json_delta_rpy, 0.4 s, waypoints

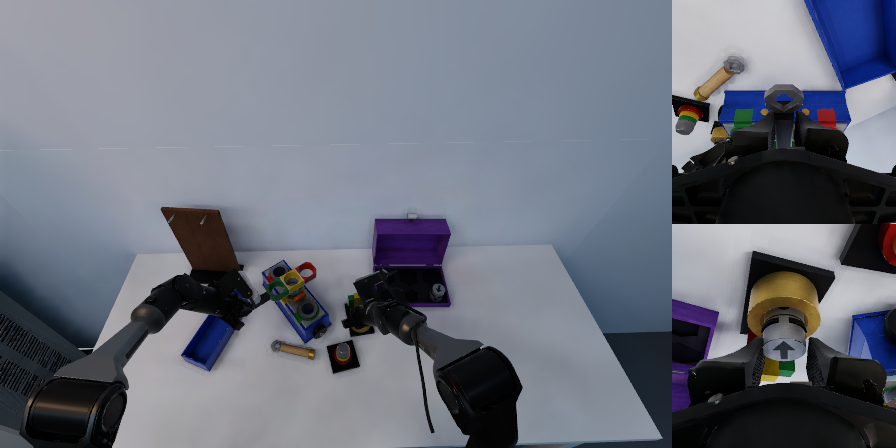R 381 -131 67, 49 21 -85, -40 92 0, 33. L 362 167 136, 29 -40 -87, 81 59 0, 18. Camera -60 -53 916, 67 -2 -74, -3 -100 0

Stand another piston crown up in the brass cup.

{"right": {"position": {"x": -1.9, "y": -1.9, "z": -16.2}, "rotation": {"roll": -0.2, "pitch": 0.6, "yaw": -0.3}, "grip": 0.22}, "left": {"position": {"x": 0.1, "y": -0.2, "z": 0.1}, "grip": 0.00}}
